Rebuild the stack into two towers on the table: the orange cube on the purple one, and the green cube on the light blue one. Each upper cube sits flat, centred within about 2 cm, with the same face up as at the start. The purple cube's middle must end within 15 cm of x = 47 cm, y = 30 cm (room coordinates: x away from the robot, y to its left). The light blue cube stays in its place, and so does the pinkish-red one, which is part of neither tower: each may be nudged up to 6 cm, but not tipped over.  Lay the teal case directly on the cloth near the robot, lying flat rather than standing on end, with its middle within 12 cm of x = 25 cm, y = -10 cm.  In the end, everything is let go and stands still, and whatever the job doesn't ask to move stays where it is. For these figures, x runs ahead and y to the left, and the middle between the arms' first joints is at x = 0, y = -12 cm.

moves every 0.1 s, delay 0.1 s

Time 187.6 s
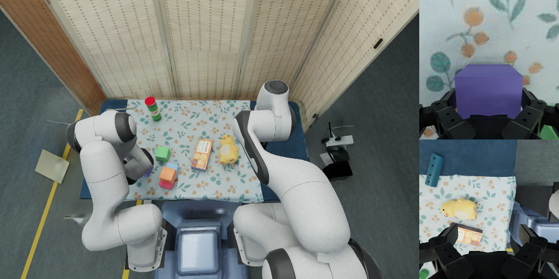C563 R554711359503600499505499400085e557627241 L404827367500600500527500596084e414662342

L515431485496499499500
L530421479
L529435480
L537437476500498500500
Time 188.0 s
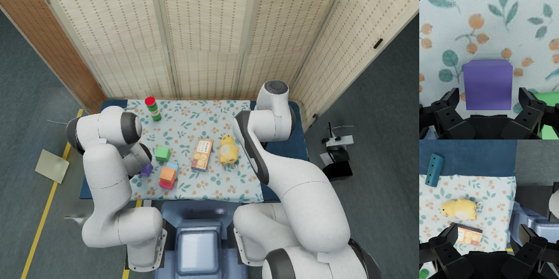C563 R554711359503600499505499400085e557627241 L406814367500600497528503596084e423651336

L543446470
L550449466500497500500
L553454466500497500500
L552459468501497499500
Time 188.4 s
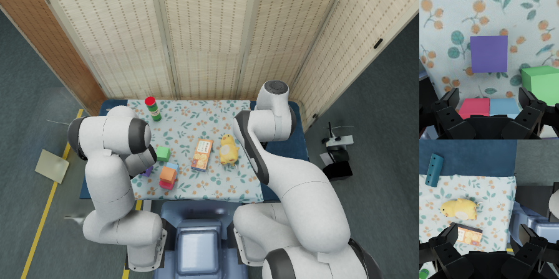C563 R554711359503600499505499400085e557627241 L418801363499600498529502596084e434639325

L540468473501497499500
L534475476501497498500
L531479479502497498500
L530484481502497499500
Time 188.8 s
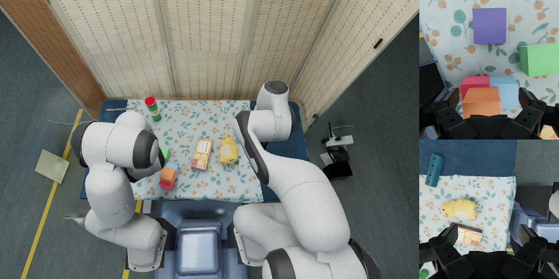C563 R554711359503600499505499400085e557627241 L431793359499600500528501596084e442632315

L531488481502497499500
L529492482501497499500
L525496483501497499500
L519500484
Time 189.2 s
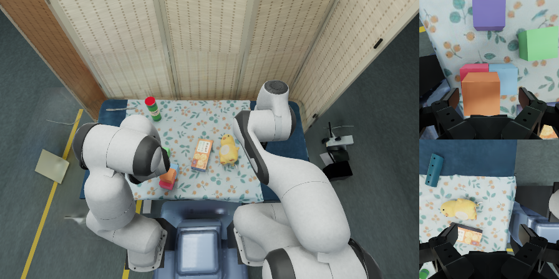C563 R554711359503600499505499400085e557627241 L440791357500600500528500596084e444630311

L515503485
L510507486
L504510488
L500511490
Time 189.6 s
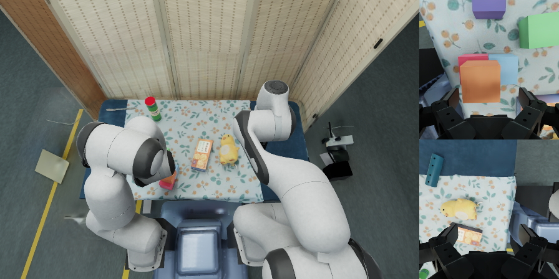C563 R554711359503600499505499400085e557627241 L446792355501600501527498596084e446630311

L496511491
L496511493
L496511495
L497510496e501509513
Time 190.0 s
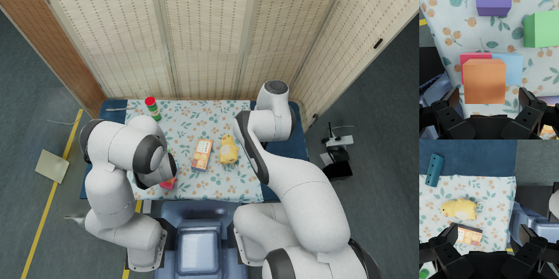C563 R554711359503600499505499400085e557627241 L446795353501600501526499597084e445632314

L497508497e503507509
L498505497
L499504498499501501500
L499502497
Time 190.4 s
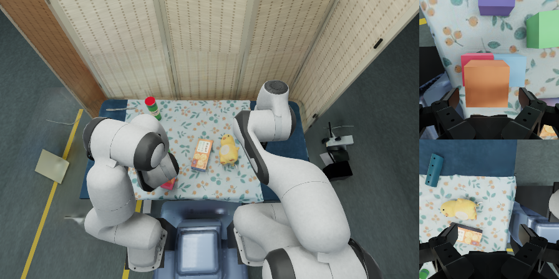C563 R554711359503600499505499400085e557627241 L446797352501600501526499597084e446634317

L499501496
L500501495
L500501495
L499501495
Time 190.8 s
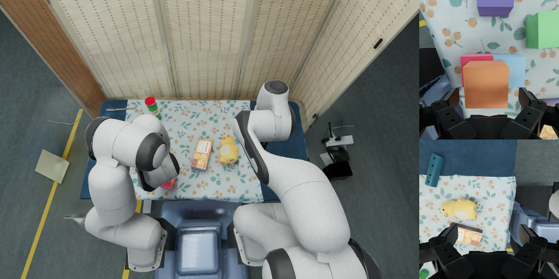C563 R554711359503600499505499400085e557627241 L445797352500600501527499596084e447635317

L499501496
L499500496
L500500498
hold
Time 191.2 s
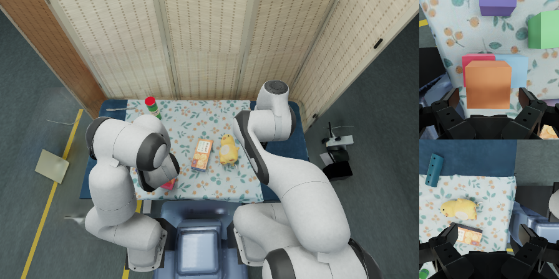C563 R554711359503600499505499400085e557627241 L445798351500600500526500597084e447635318

hold
hold
hold
L500505500
L501510500
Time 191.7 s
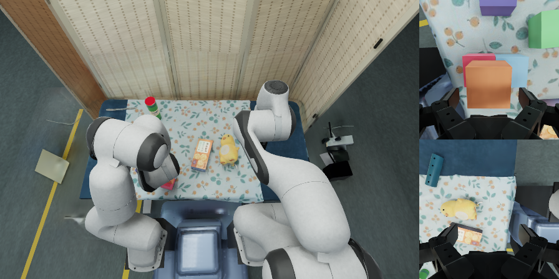C563 R554711359503600499505499400085e557627241 L445798351500600500526500596084e447635318

L501515501501501500500
L500519505
L499522507
L499523508
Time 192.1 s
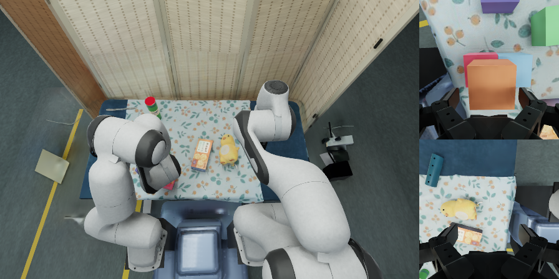C563 R554711359503600499505499400085e557627241 L446800350500600500528500596084e445637321

L500522508
L501521508e478525530
L502518508e479523526
L503516508
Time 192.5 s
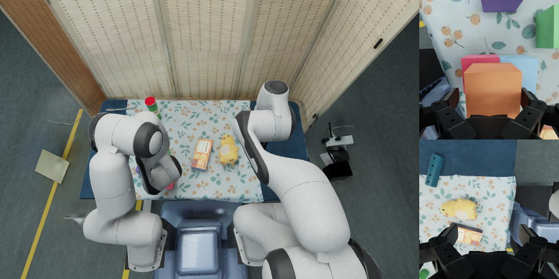C563 R554711359503600499505499400085e557627241 L445806350499600499528501596084e441643329

L502513509
L502511508
L501507508
L502503508
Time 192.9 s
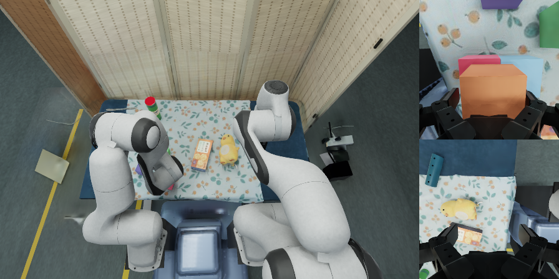C563 R554711359503600499505499400085e557627241 L445810350499600499527501596084e438648334

L502501508503499499460
L502499508503500499460
L501498507502500499460e495499499
L501498506502500499460e498497498
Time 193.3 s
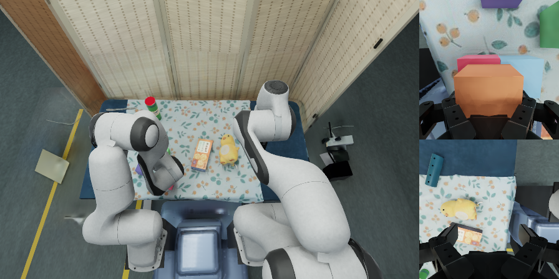C563 R554711359503600499505499400085e557627241 L445811350499600499527501596064e437649335

L500498504501500499460
L500497500500499500460
L500494497499499500460
L502492498
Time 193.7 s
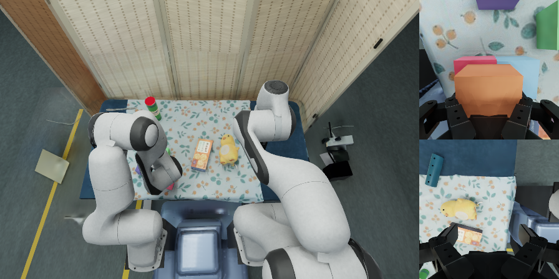C563 R554711359503600499505499400085e557627241 L445811352500600500528500596061e437649335

L503487498
L503483498
L500473497
L498464495498498500490
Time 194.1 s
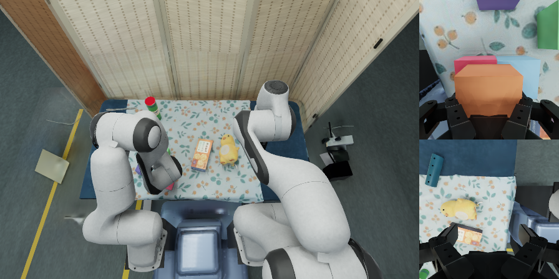C563 R554711359503600499505499400085e557627241 L445811351500600499528501596061e440647333

L483455497497498500490e532452440
L472447500497498500490
L468452508
L466461511501498498490
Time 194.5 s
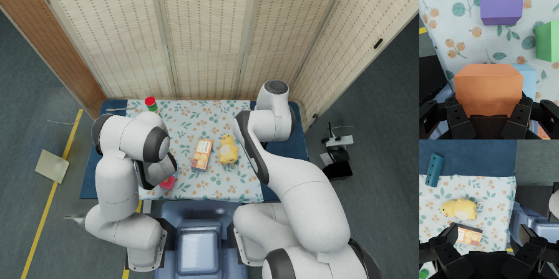C563 R554711359503600499505499400085e557627241 L437802353498600496529505596061e447639323

L464473512502498498490
L473484507
L472493509
L470498512500501498490
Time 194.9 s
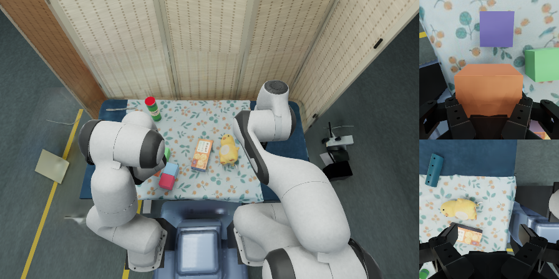C563 R554711359503600499505499400085e557627241 L426795357498600498526502596061e444634317

L471499515
L467503520501501498490
L464508522502501499490
L467513520
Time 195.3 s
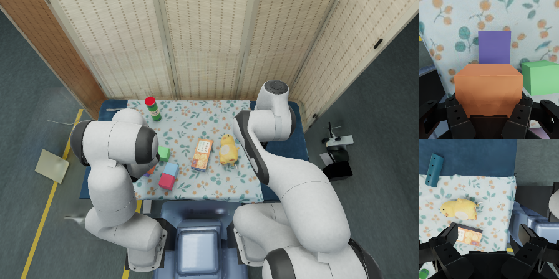C563 R554711359503600499505499400085e557627241 L417794361499600500526500596061e440634318

L471517518
L478519515
L483520513
L489519511
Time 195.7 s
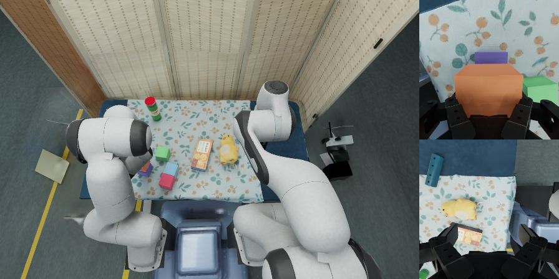C563 R554711359503600499505499400085e557627241 L408798365499600501527500596061e434637324

L492519509
L494518508
L497517507
L498514506
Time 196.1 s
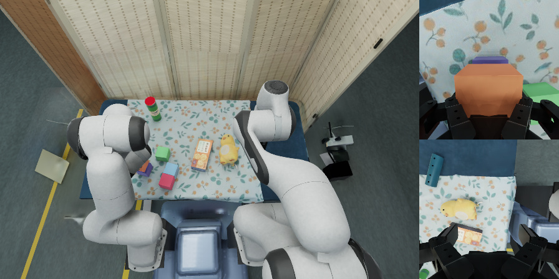C563 R554711359503600499505499400085e557627241 L405803366500600500528500596061e431642328

L499512505
L500511505
L500510504
L500509504
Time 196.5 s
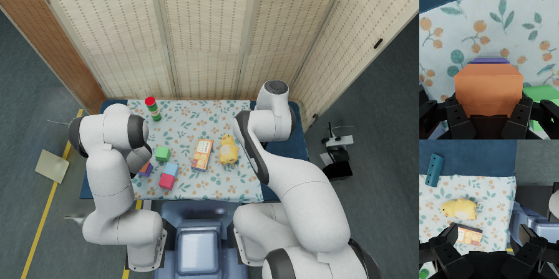C563 R554711359503600499505499400085e557627241 L405806367500600499528501596061e429645331

L500506504
L500504504
L500502504
L500501503501499500490
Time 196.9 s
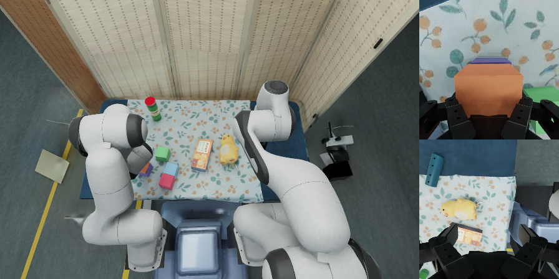C563 R554711359503600499505499400085e557627241 L405808366500600499528501596061e428646333

L500500503
L500500503
L500500503
L500500503
L500500503
L500500503
L500500503
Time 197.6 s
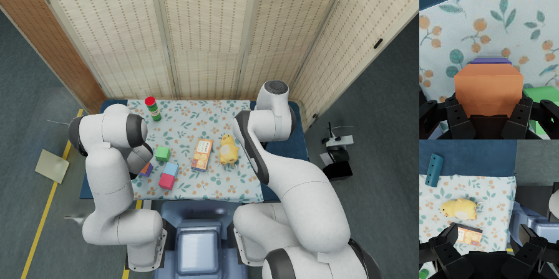C563 R554711359503600499505499400085e557627241 L405809366500600499527501596061e428646333

L500500502
hold
hold
hold
